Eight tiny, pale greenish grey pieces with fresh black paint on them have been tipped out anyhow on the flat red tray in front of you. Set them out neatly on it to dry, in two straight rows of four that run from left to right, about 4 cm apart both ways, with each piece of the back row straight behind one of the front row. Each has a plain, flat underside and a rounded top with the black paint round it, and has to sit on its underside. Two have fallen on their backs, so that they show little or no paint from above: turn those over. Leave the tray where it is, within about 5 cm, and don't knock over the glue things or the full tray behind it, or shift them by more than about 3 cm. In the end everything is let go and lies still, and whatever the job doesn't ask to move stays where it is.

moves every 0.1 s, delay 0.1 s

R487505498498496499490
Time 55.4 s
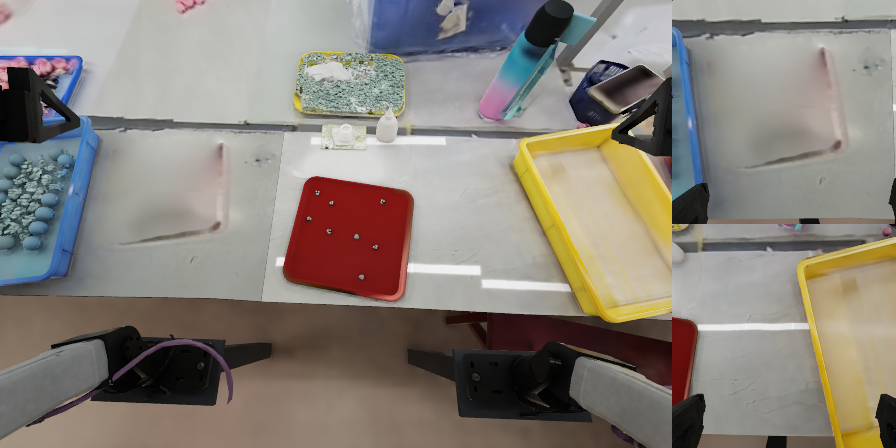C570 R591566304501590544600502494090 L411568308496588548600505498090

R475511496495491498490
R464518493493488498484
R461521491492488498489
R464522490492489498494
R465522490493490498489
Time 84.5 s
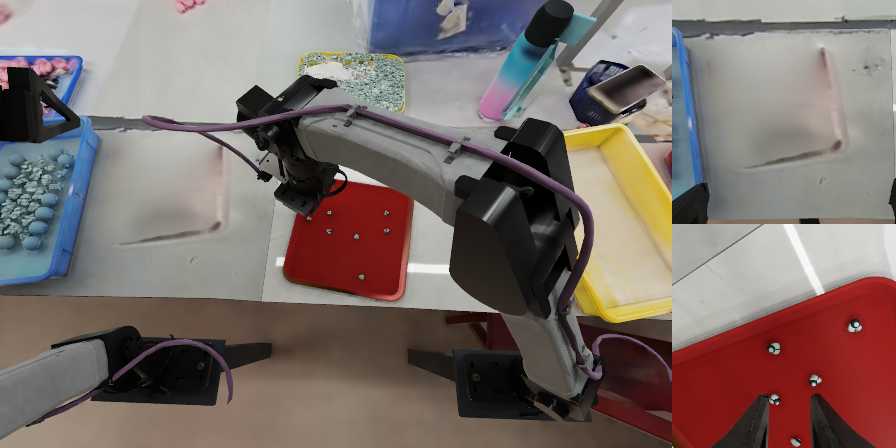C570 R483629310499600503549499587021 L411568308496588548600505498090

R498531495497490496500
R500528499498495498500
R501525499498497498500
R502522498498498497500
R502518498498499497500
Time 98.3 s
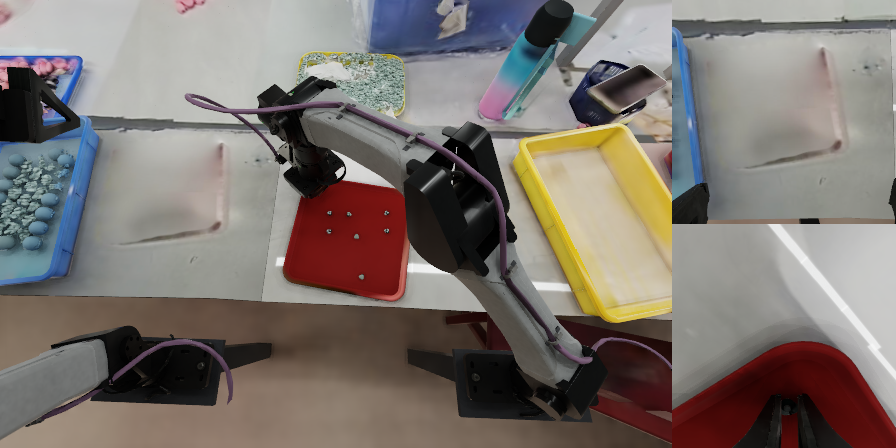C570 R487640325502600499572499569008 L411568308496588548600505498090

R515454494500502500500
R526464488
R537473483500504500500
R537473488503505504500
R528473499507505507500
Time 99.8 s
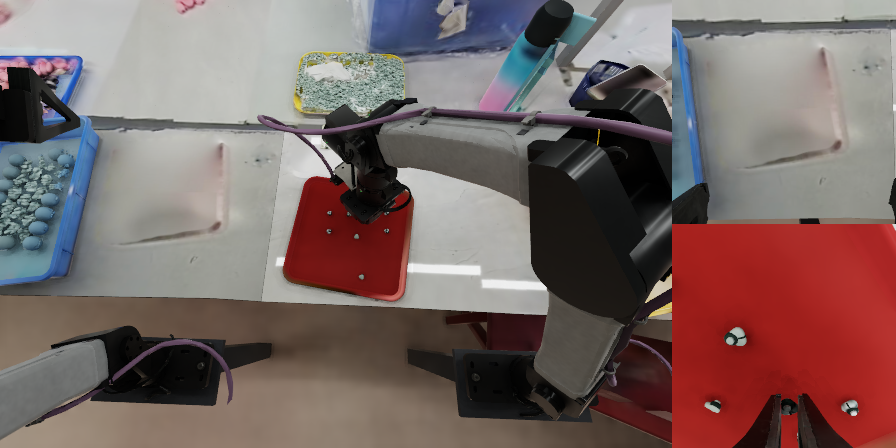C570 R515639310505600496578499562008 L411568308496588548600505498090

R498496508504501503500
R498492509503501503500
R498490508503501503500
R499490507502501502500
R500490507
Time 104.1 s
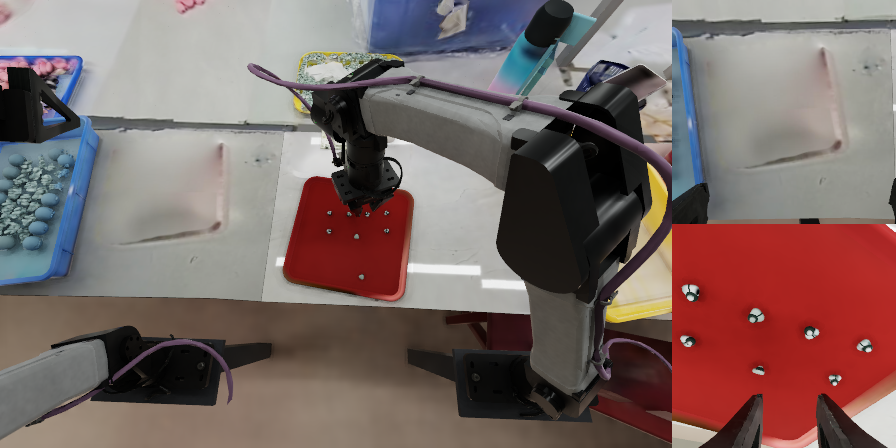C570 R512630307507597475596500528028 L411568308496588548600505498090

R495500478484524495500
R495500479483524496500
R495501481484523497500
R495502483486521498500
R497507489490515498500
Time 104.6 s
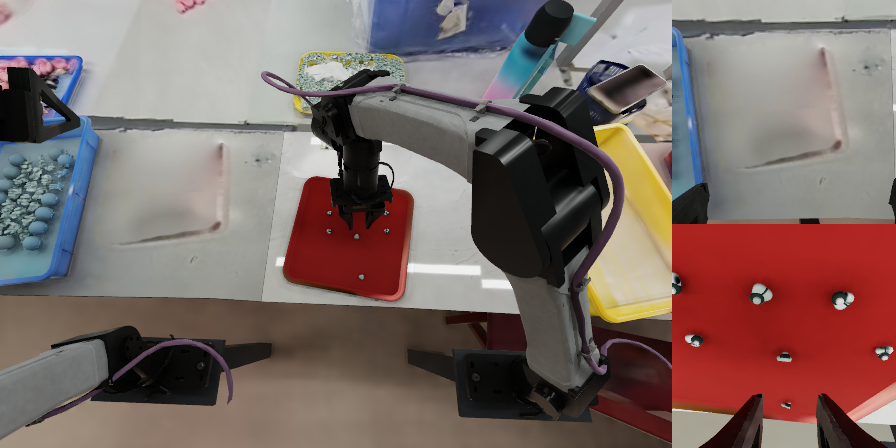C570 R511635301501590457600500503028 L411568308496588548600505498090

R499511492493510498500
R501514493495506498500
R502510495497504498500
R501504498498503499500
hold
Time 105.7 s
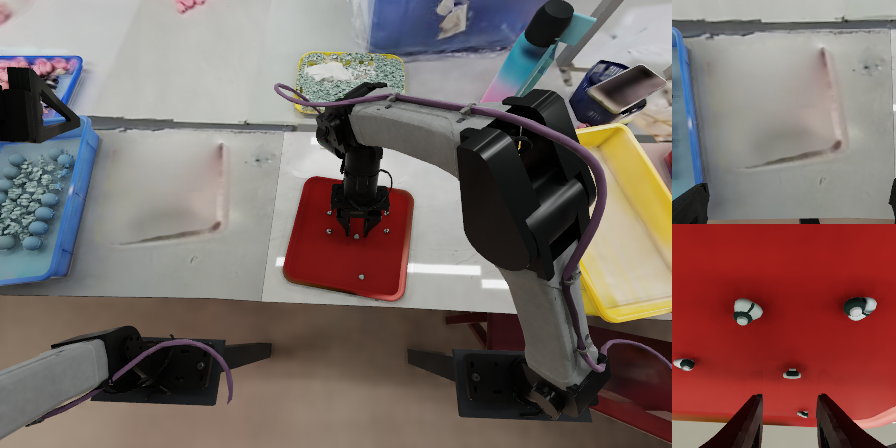C570 R510639299498588452600499494028 L411568308496588548600505498090

R501511499
R501511499
R500511500
R500509499
R500506499
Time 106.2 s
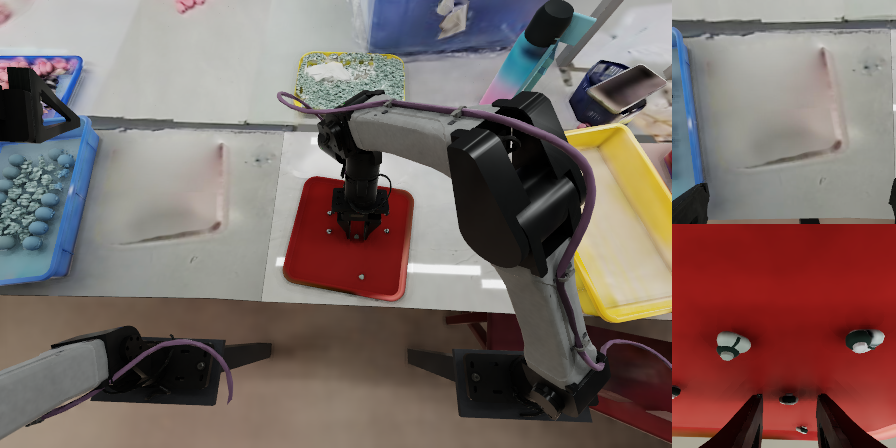C570 R511643298498588452600498494028 L411568308496588548600505498090

R500504499
R500504499
R500505499
R500504499
R500504499
R500504499
R500504500
R501504500
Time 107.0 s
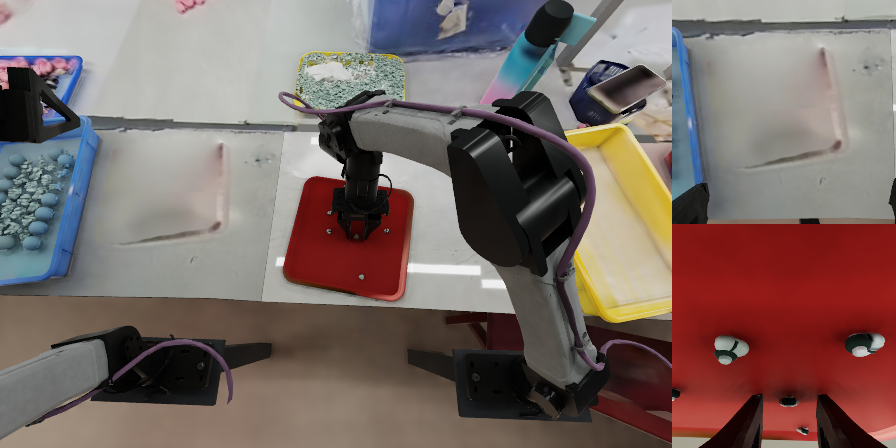C570 R511643298498587451600499493028 L411568308496588548600505498090

R501504500
R501504500
R500504500
R500504500
R500502500
R501501500
R501501500501499500479
R501501500501499500479
R499501501502499500489
R497501503
R497501503
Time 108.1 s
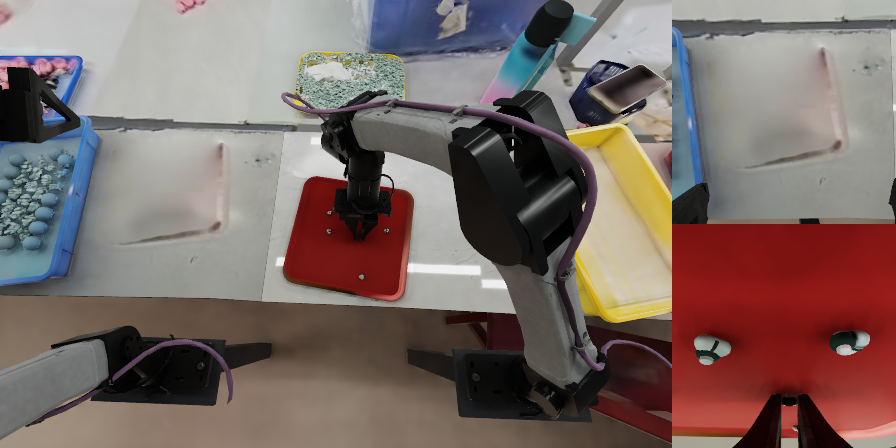C570 R512643298498587450600498492008 L411568308496588548600505498090

R497501503
R497488502
R497476502
R498461503
R500446504
R502447502507499501500
R506454499512498500500
R509466496517497498500
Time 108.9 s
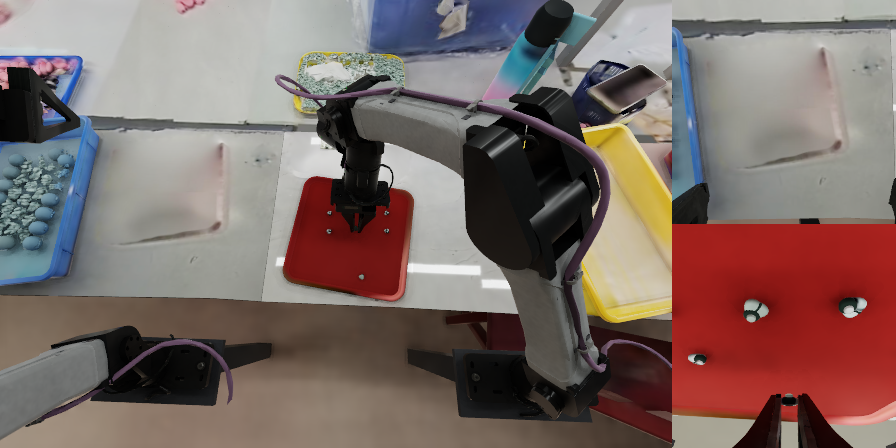C570 R511634300497590457600501493008 L411568308496588548600505498090

R507477497521496498500
R505484502524496499500
R503485508527496500500
R502485512529497501500
R501485514530497502500
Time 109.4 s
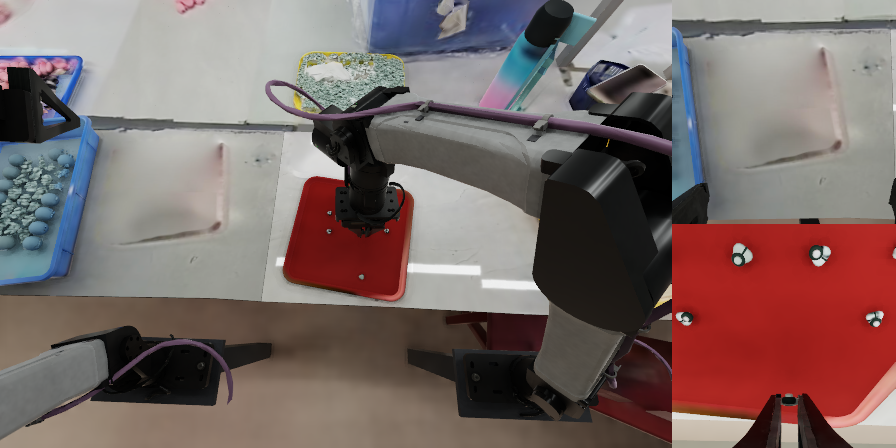C570 R513630297501598480600499501008 L411568308496588548600505498090

R500485515530497503500
R499485516530497503500
R499485517530497504500
R498485517531497505500
R498485518531498505500
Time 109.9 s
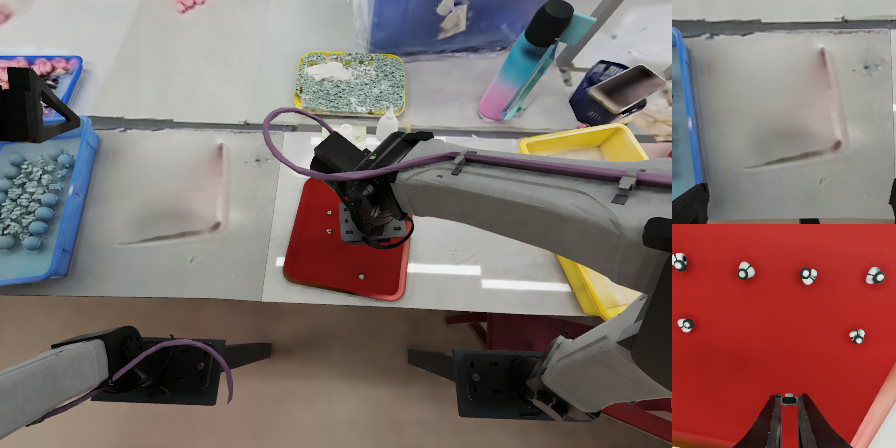C570 R515630296500599511600499507008 L411568308496588548600505498090

R497484519532498506500
R495482520532498507500
R495480520532498507500
R494476521533497508500
R493473521533497509500
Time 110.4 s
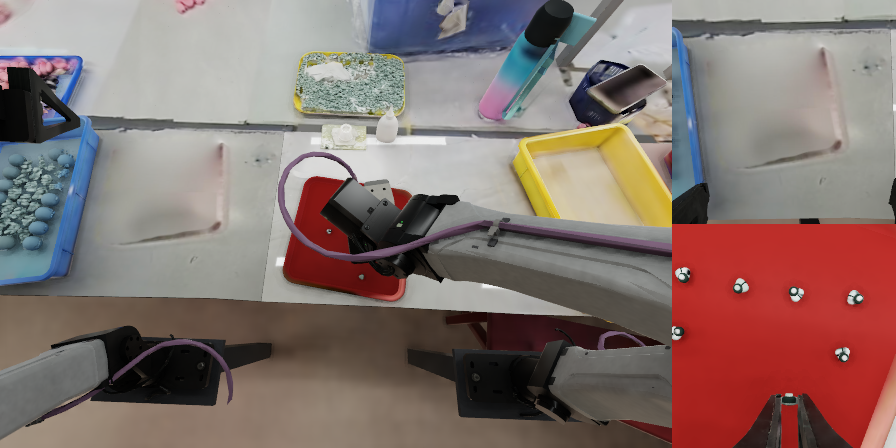C570 R517631296496591541599499513008 L411568308496588548600505498090

R493470521533497509500
R492468521533497509500
R492468520533497510500
R492469519533497510500
R491474519531498511500
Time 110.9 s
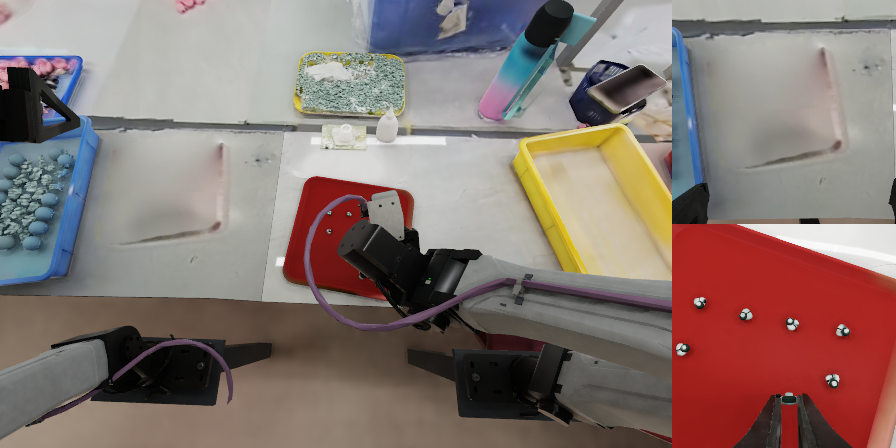C570 R519629297487573567598499520008 L411568308496588548600505498090

R489477519529498511500
R488489518522499510500
R488499516516500508500
R488502514511501507500
R488500512509501507500
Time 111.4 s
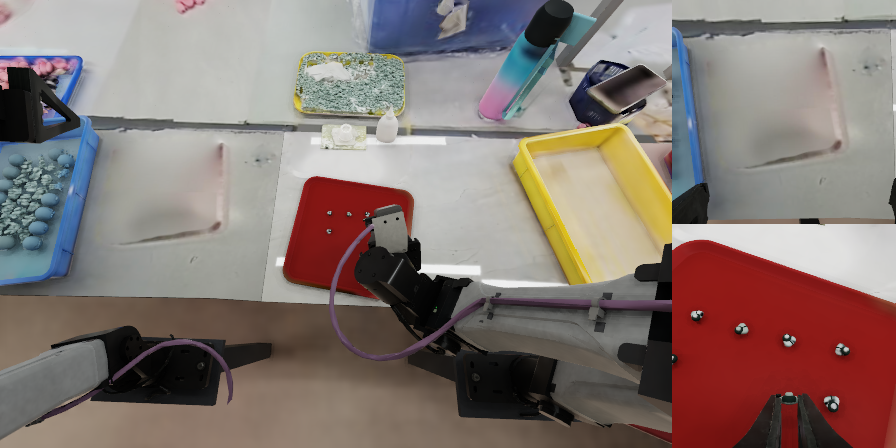C570 R519635299482560578597498524008 L411568308496588548600505498090

R489497511508502507500
R491493509507502506500
R493489508506502505500
R494487507506501504500
R495488507505501503500
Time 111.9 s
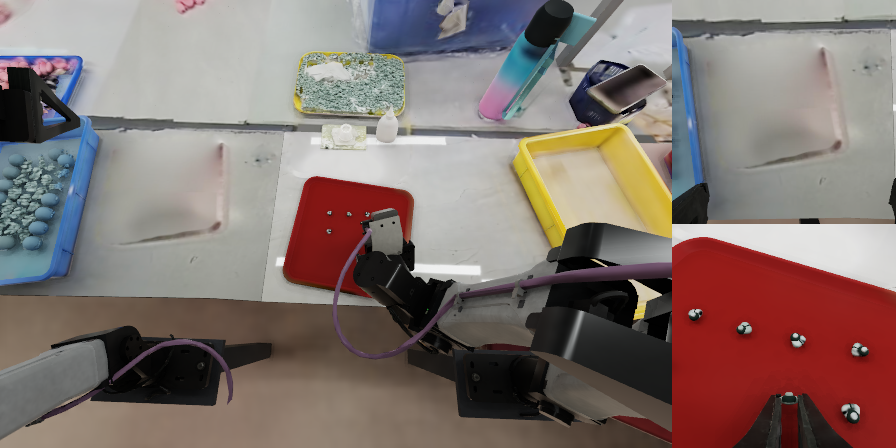C570 R517636300480556580597502523008 L411568308496588548600505498090

R496490506504501502500
R497491506504502502500
R497496505503502501500
R497501504
R496505503
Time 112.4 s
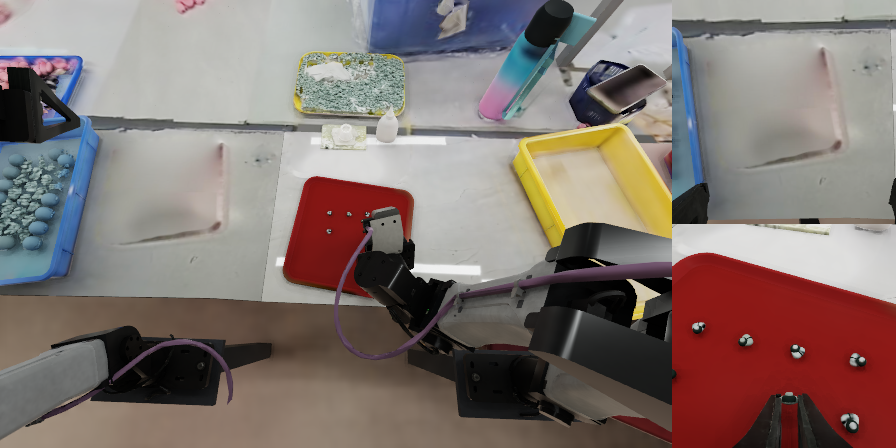C570 R517636301480554582598502522008 L411568308496588548600505498090

R495505503
R494504503
R494503503501500503500
R494502503
R495502501
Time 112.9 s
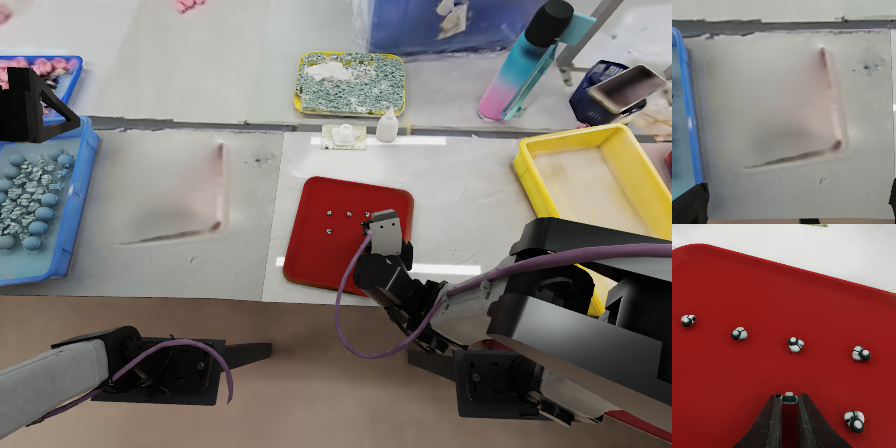C570 R517638301481552583598502521008 L411568308496588548600505498090

R496502501
R496503500
R496503500
R497502500
R497502500
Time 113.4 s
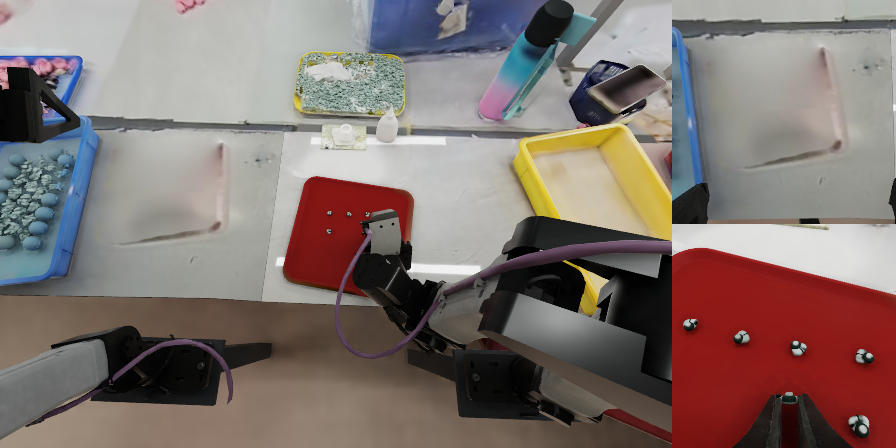C570 R517638302481552583598503521008 L411568308496588548600505498090

R498502499
R498502499
R499502499
R500502499
R500502499
R500502499
R500502499
R501502499
R501502499
R501502499500499499524
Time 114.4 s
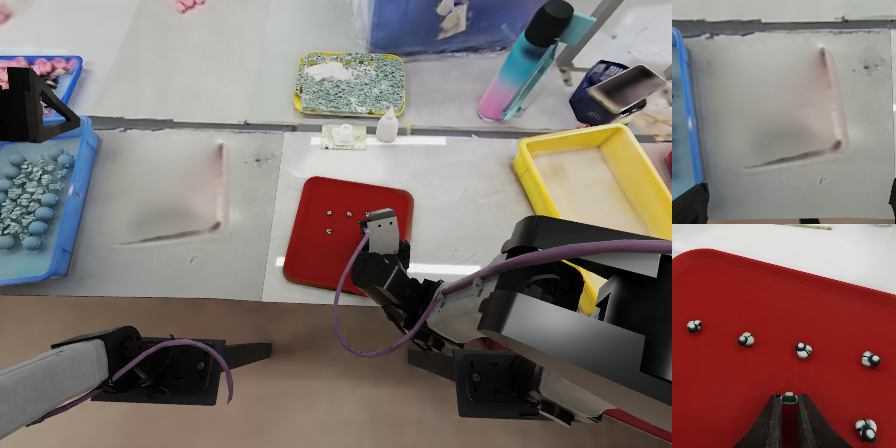C570 R516638302480552583598503522008 L411568308496588548600505498090

R501502499500499499524
R502502499500500499515
R504502499
R504502500
R504502500
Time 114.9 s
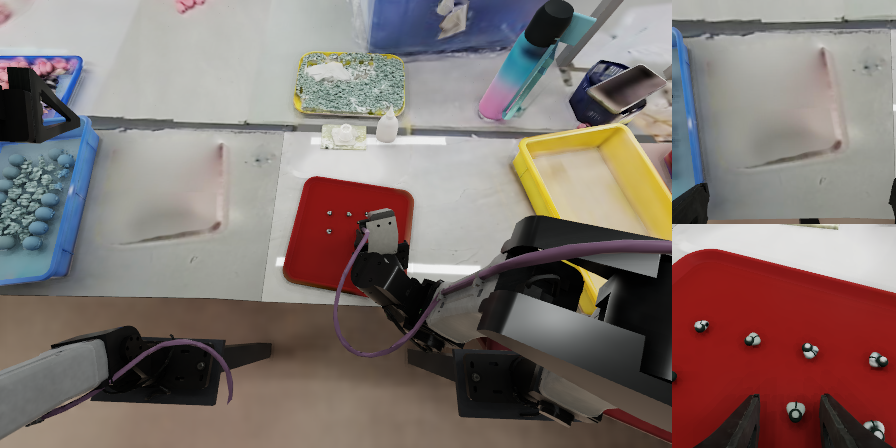C570 R515638301478552583597504523031 L411568308496588548600505498090

R504491499
R504479499
R504464499
R501450501
R499459499496504500500
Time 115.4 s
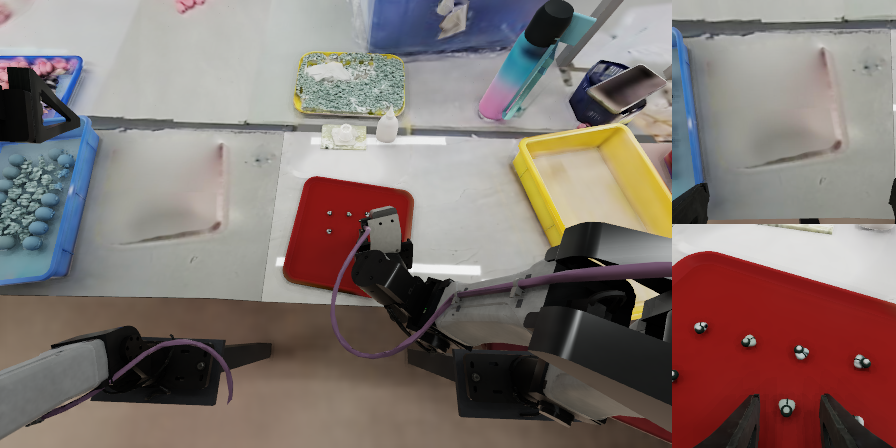C570 R516631301480554582597502523031 L411568308496588548600505498090

R498475496490507498500
R498488492484510497500
R501494487480512496500
R503494484477514497500
R503492483476515499500
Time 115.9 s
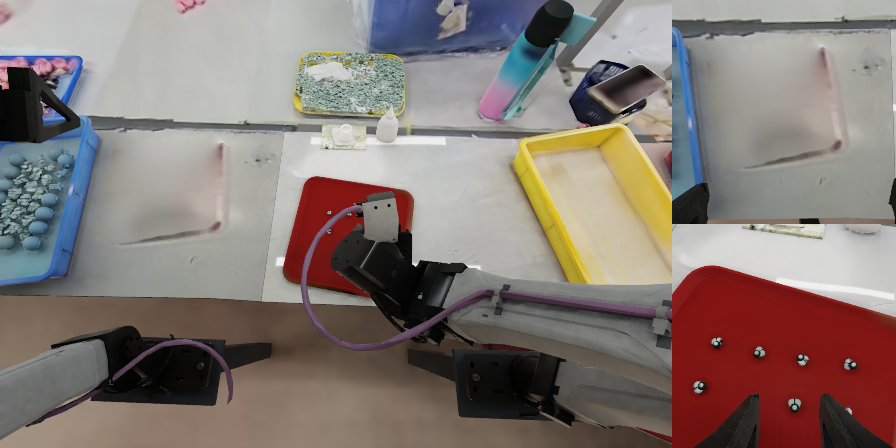C570 R515626300489566574599500514031 L411568308496588548600505498090

R504493482476515500500
R505496481476515500500
R506500481475516500500
R505501482475516500500
R504500483475516502500
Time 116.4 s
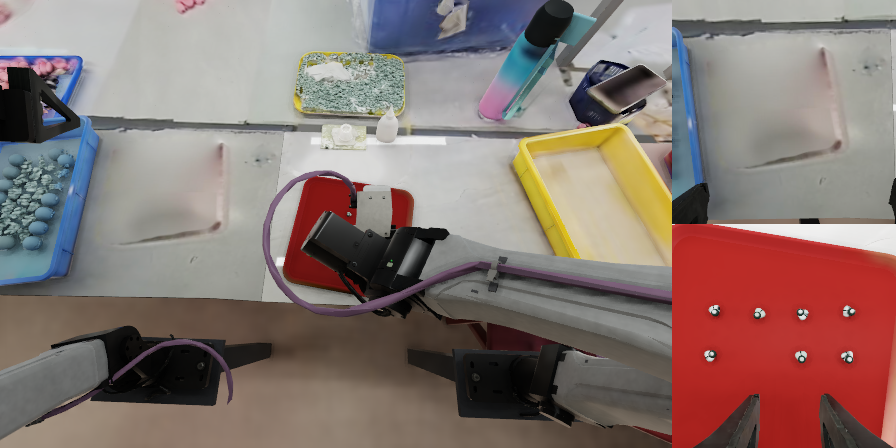C570 R514625294500585552600501498031 L411568308496588548600505498090

R503498484475516503500
R502498484476516504500
R501497484476516505500
R500498484476515506500
R499498484476515507500
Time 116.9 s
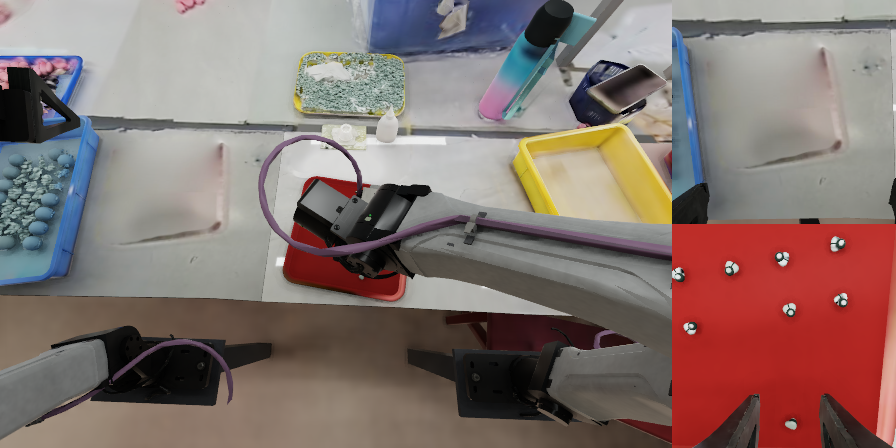C570 R515628289505598521597500477031 L411568308496588548600505498090

R497498485477515508500
R496498485477515508500
R495498485477515509500
R494497485477514510500
R494497485478514512500
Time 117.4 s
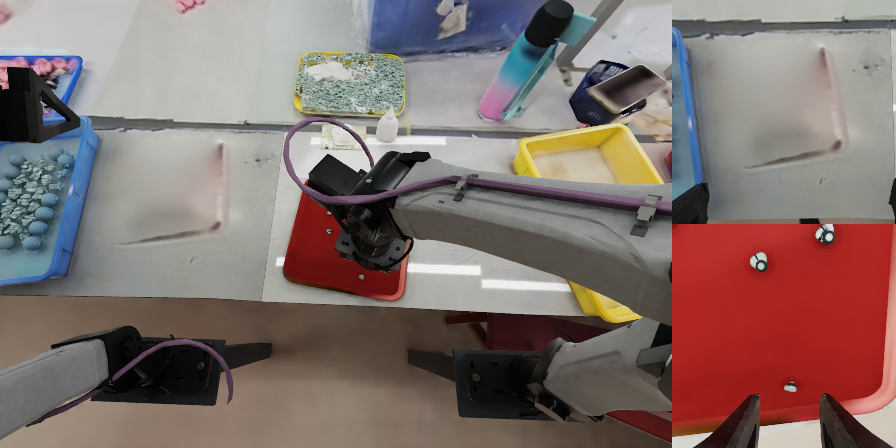C570 R516631284499600491592498460031 L411568308496588548600505498090

R493497486478514513500
R492496486479514513500
R494496484478514513500
R495500484480513512500
R496504485482512512500
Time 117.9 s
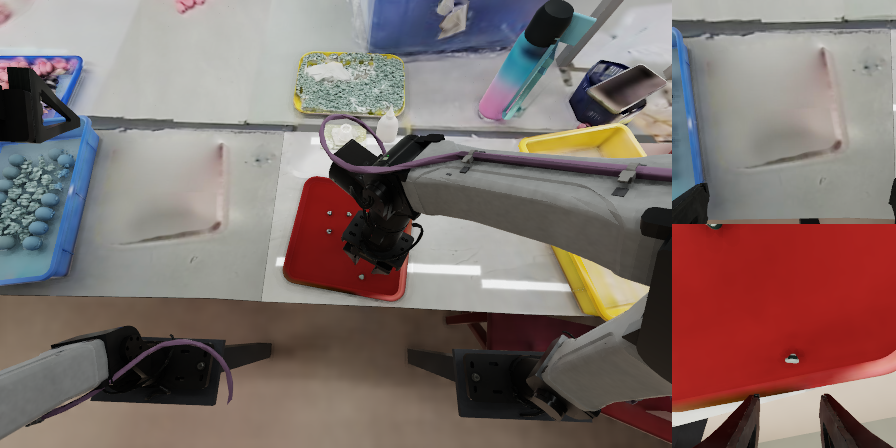C570 R515633279482593468584498446031 L411568308496588548600505498090

R495511490488508509500
R493513496493505507500
R492511501498503506500
R493505503500502505500
R494500504501502504500
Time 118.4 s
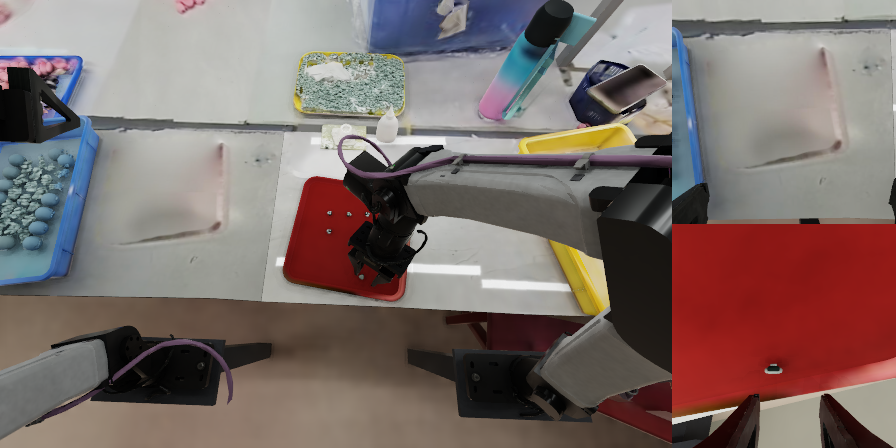C570 R515639275475588459581496441031 L411568308496588548600505498090

R495498504501502503500
R496498503500502503500
R497497502
R498497502
R499502502
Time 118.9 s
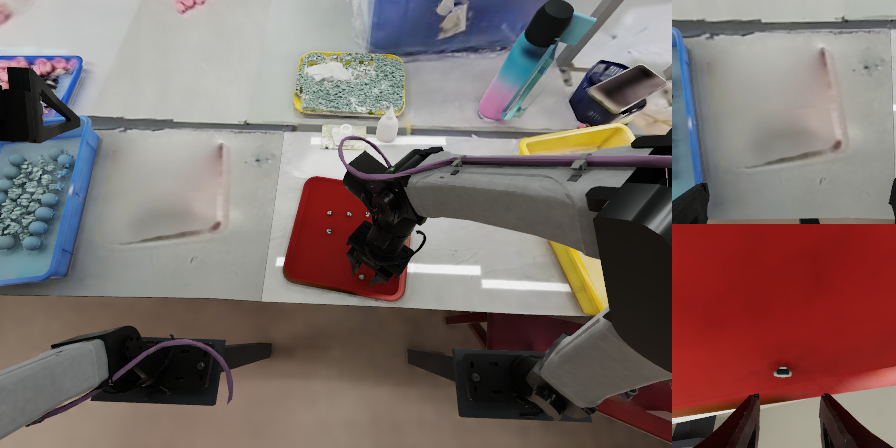C570 R514639276473588460581498441031 L411568308496588548600505498090

R499506502
R499509501
R499510500
R499509501
R499509501
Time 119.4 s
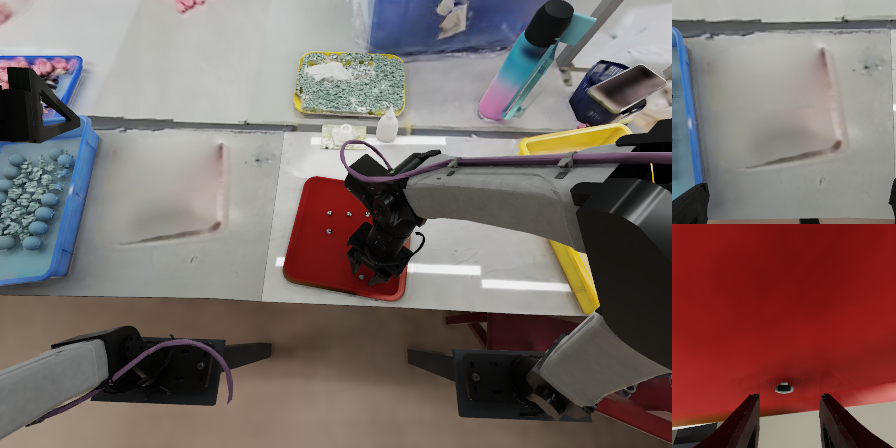C570 R514642276472587460580498440031 L411568308496588548600505498090

R499507501
R499505501
R499503501
R500503501
R500503501
R500503501
R500503501
R500503501
R500503501
R500503501
R500503500
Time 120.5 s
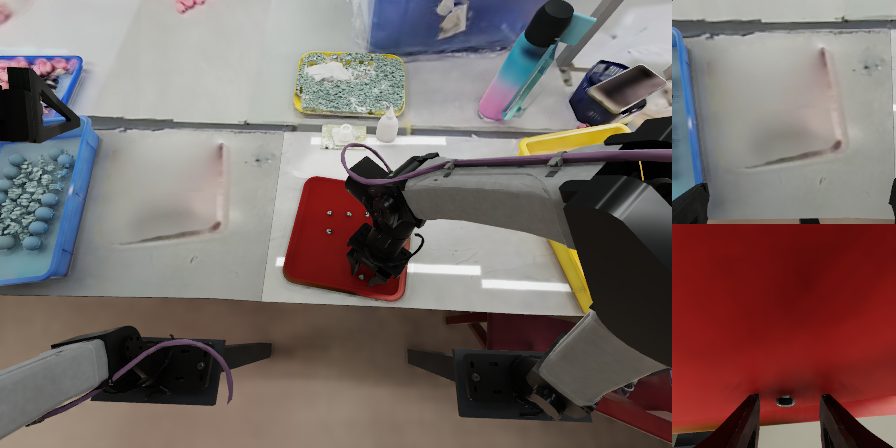C570 R514643276471587459580498439031 L411568308496588548600505498090

R500503500
R501503500
R501503500
R501502501
R501501501
R501501501501500499475
R501501500501500499475
R500501502502500499488
R500501503
R500501503
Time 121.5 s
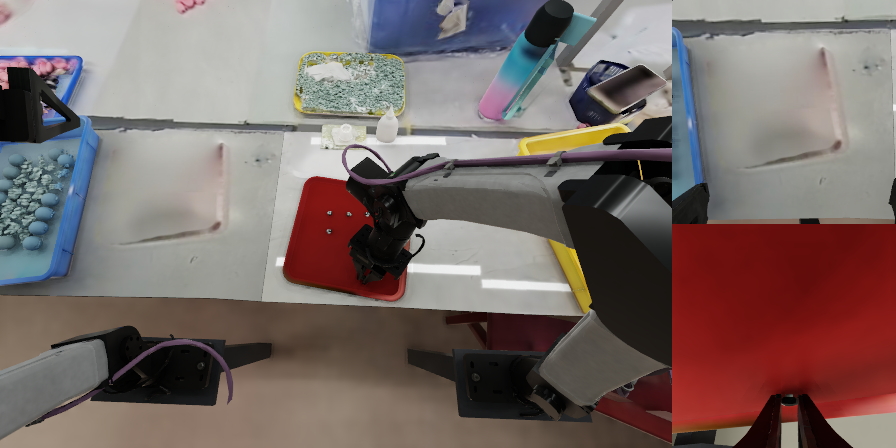C570 R514643276471586458579497439008 L411568308496588548600505498090

R500501503
R500488503
R500475503
R499460505
R498446508
R497449508506497498500
R500461506509495494500
R504475503512493489500
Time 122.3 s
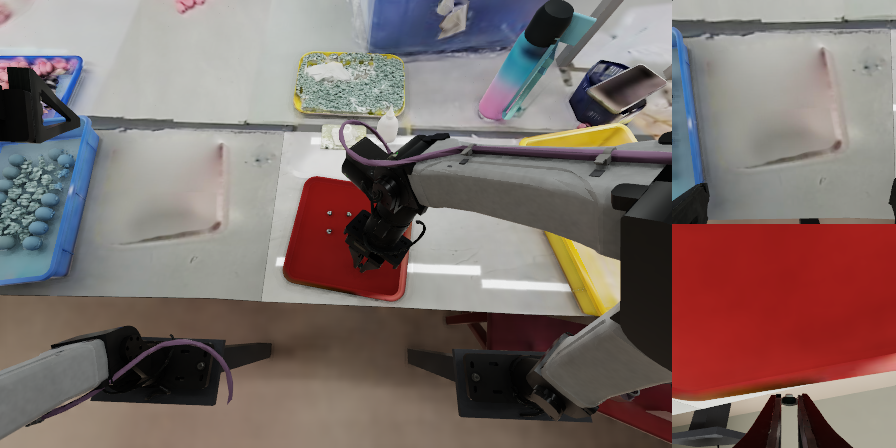C570 R512633281472590465580502440008 L411568308496588548600505498090

R504481502514492486500
R502480506518492486500
R502480510520492487500
R503481512521492488500
R503481514522493488500
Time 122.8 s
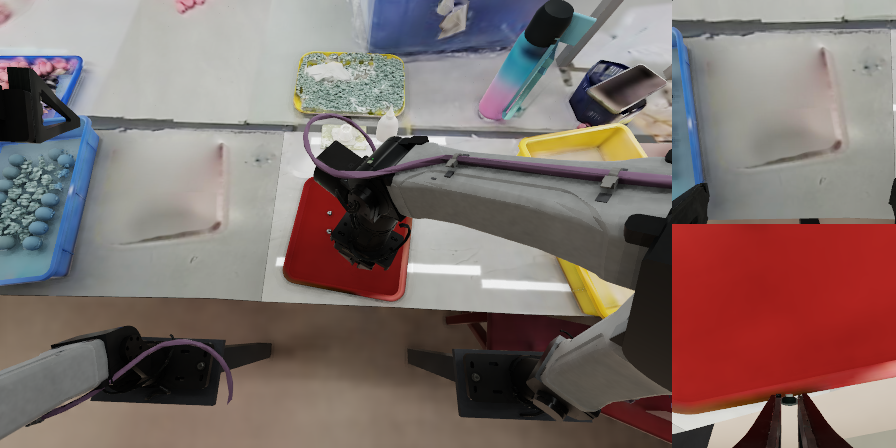C570 R511632282490598481587499451008 L411568308496588548600505498090

R502480516524493489500
R500479517525492490500
R499479519526492492500
R498479520526492493500
R498479521527492494500
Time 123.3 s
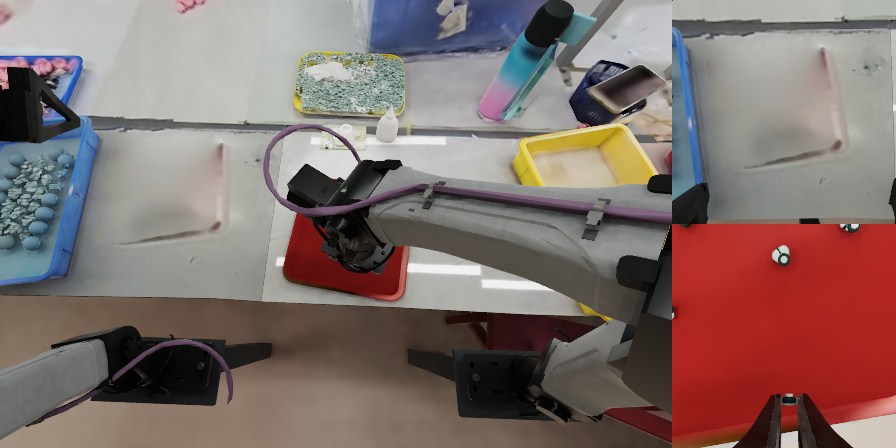C570 R510631286505600507592498461008 L411568308496588548600505498090

R499481519527492493500
R500483518527492494500
R499483519527491494500
R498483520528491495500
R496481522529491496500
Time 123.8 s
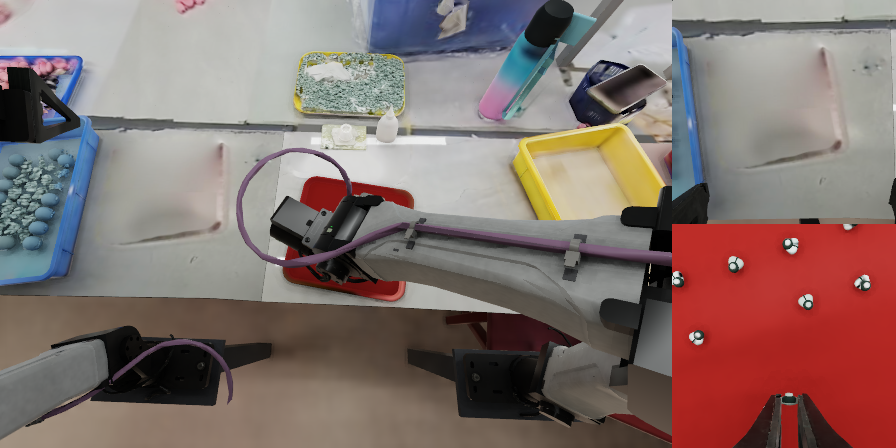C570 R510632290512593534595498470008 L411568308496588548600505498090

R495480522529491497500
R494478522529490498500
R493475522530490498500
R492472522530490499500
R490470522530490500500
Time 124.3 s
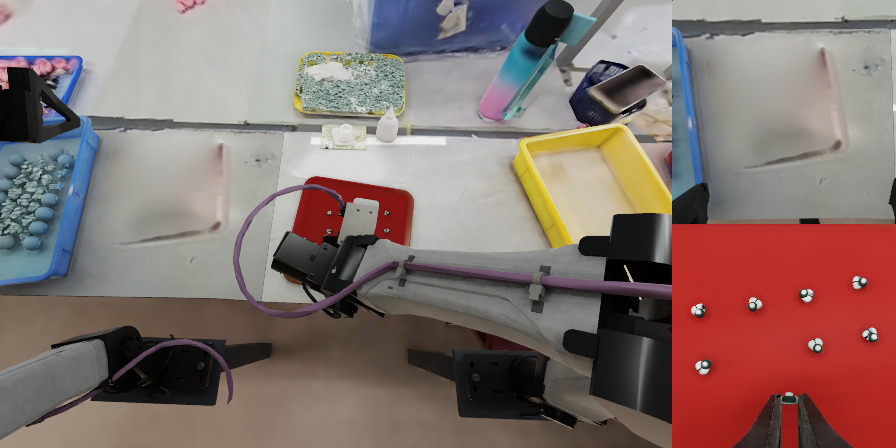C570 R510633295513578561598498482008 L411568308496588548600505498090

R489468523530490501500
R488473521529491502500
R487478519527492503500
R486488515520495504500
R486497512514498504500
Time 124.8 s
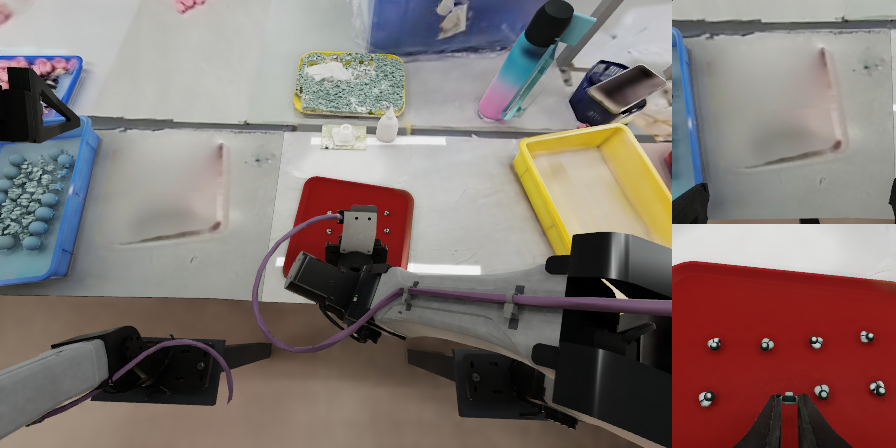C570 R509632299505559581600500494008 L411568308496588548600505498090

R489503508509499503500
R492503505507499502500
R494496503505500502500
R493491503505500502500
R494488503504500502500
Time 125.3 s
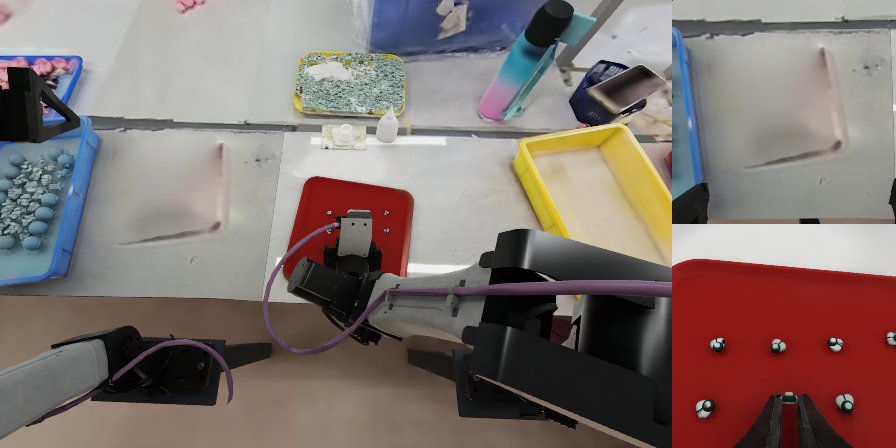C570 R508637300504556583600501495008 L411568308496588548600505498090

R495488502504500501500
R496489502504500500500
R497490502503500500500
R497494502
R497499501
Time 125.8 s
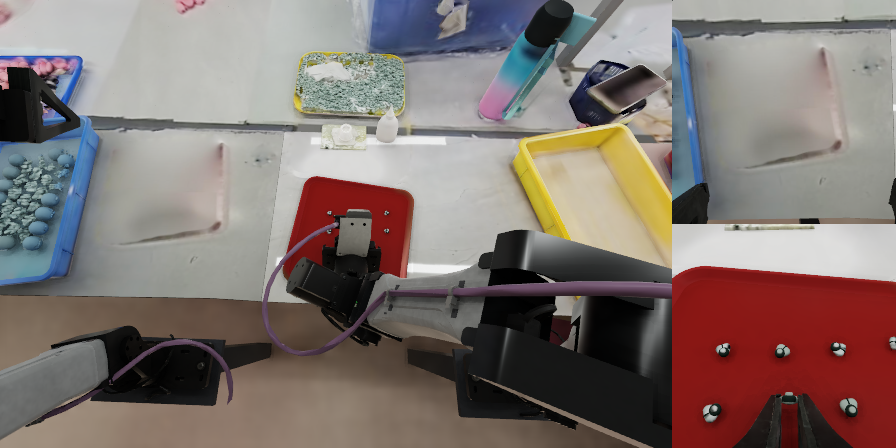C570 R508636301504554584600502495008 L411568308496588548600505498090

R496502501
R497506501
R498508501
R498509501
R498506501
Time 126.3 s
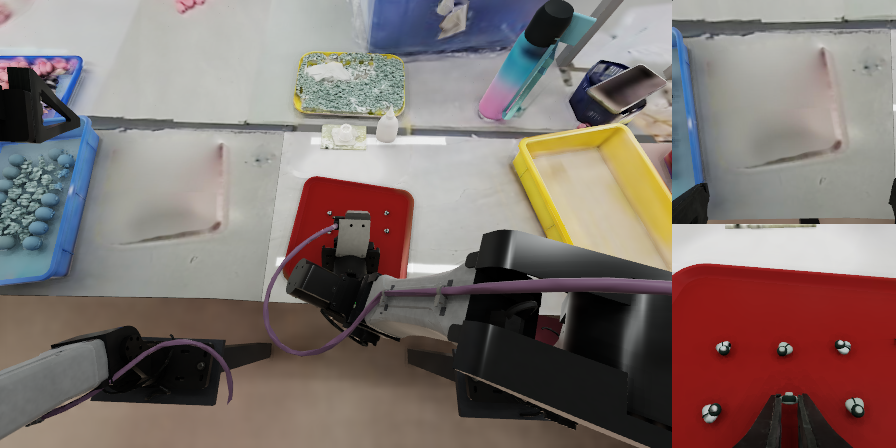C570 R507638301503553585600502495008 L411568308496588548600505498090

R498503500
R499503500
R499503499
R499503499
R500502499
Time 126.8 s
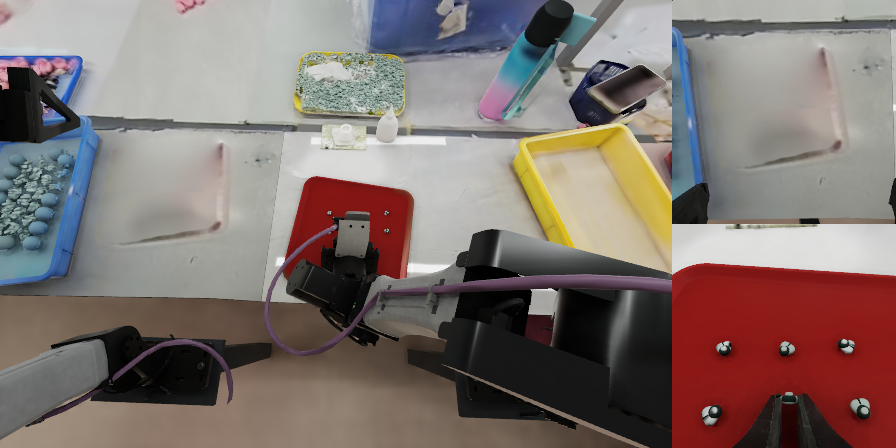C570 R507638301503552585600503494008 L411568308496588548600505498090

R500502499
R500503499
R500502499
R500502499
R500502499
R500502499
R500502499
R500502499
R500502499499500499524
R500502499499500499524
R499502499499500500515
R501502500
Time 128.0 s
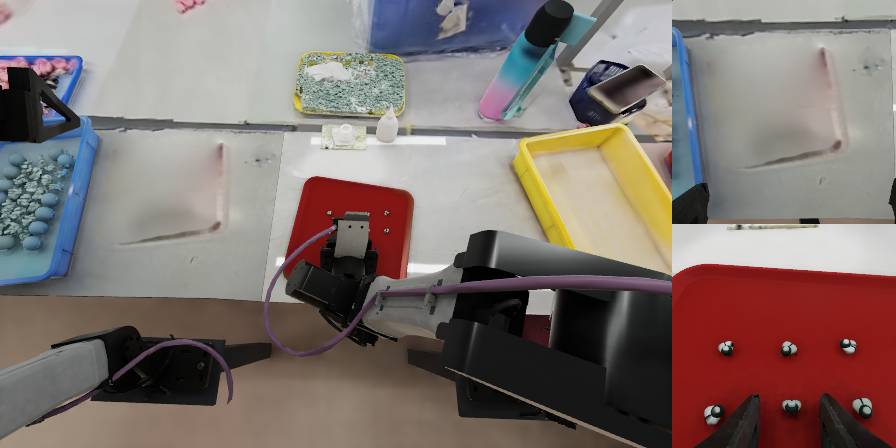C570 R506638301503552586600503494031 L411568308496588548600505498090

R501502500
R501502499
R501490500
R501479500
R500463500
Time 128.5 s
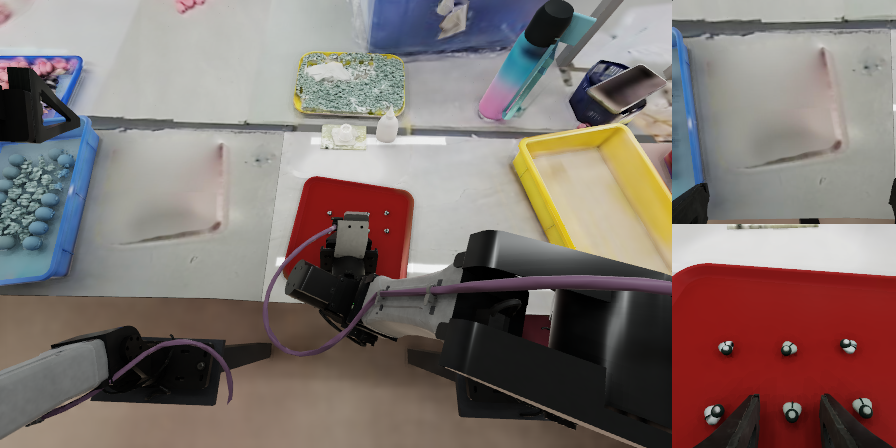C570 R507638301504553585600501495031 L411568308496588548600505498090

R500449501
R506445502499500503510
R515450502497499503510
R531454499491498502514
R545456498487498500510
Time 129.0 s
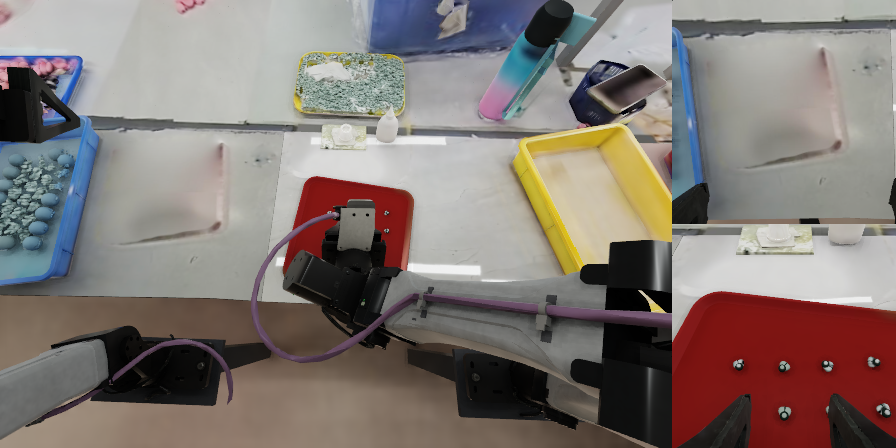C570 R510622300501558581600503497044 L411568308496588548600505498090

R554457495483497499514
R555459493481495498510
R557466489479493496514
R558471486478492495510
R551473486479491496514
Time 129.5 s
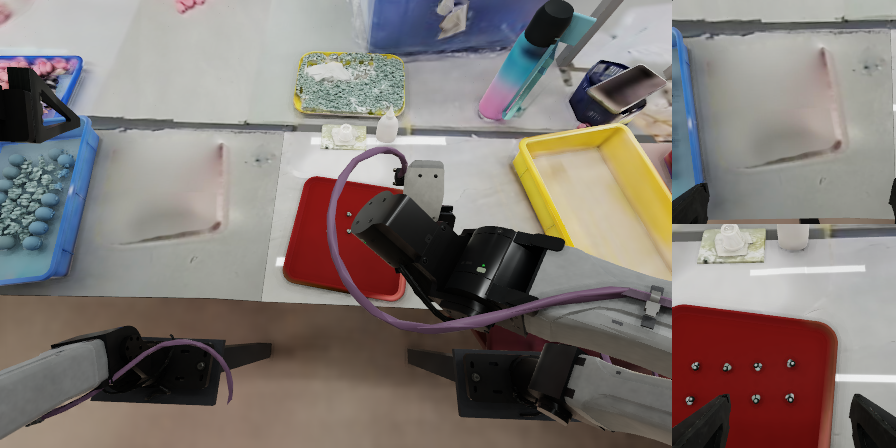C570 R532607299500576565600503496067 L411568308496588548600505498090

R543473488481491497510
R536476489484490498505
R535478489485490498500
R537478489485490499500
R534477491487491500500
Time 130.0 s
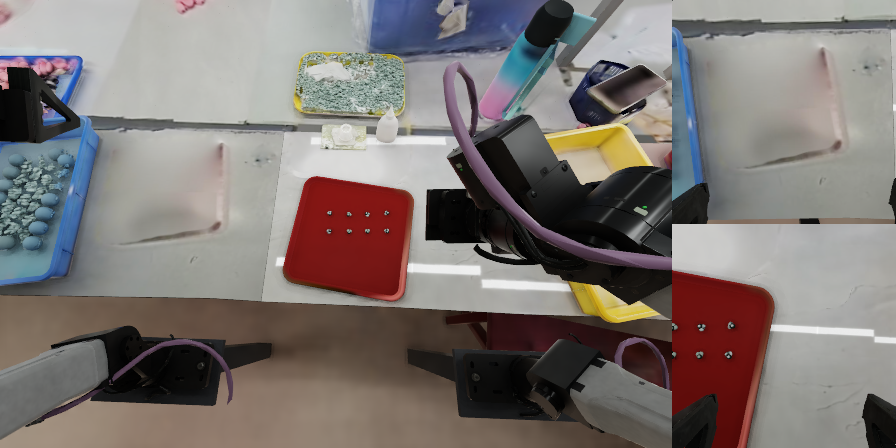C570 R550601297500590543600500500076 L411568308496588548600505498090

R532479492488491500500
R528482491490490500500
R525485493491491500500
R521488494493491500500
R513489497496492500500
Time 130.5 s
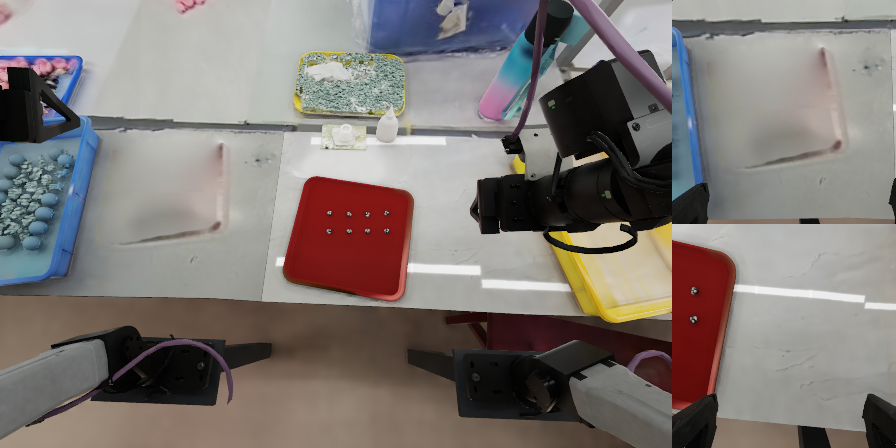C570 R563597295499597526600500504076 L411568308496588548600505498090

R511489498499493500500
R510489501500494500500
R511489502501496500500
R510489504501496500500
R510490504502496500500
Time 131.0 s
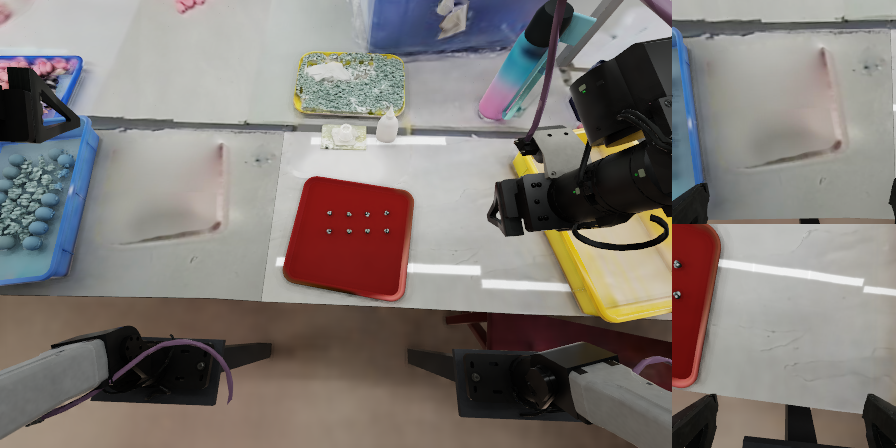C570 R567596293499598518600500508076 L411568308496588548600505498090

R510490504502497500500
R510490504502497500500
R506490504503497500500
R504490505504498500500
R502490505505498500500
